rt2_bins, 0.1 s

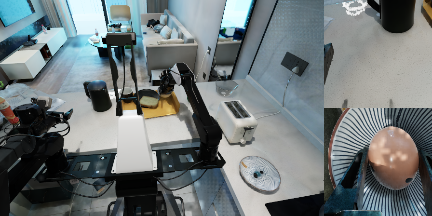R 579 -185 43, 59 16 -80, 25 -97 -1, 44. L 148 329 282, 97 -3 -24, -6 -99 -11, 101. Camera -445 -89 777, 75 -6 -65, -8 -100 1

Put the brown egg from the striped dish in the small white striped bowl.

0 128 128 128 128 128 128 161 128 128 128 128 128 128 0
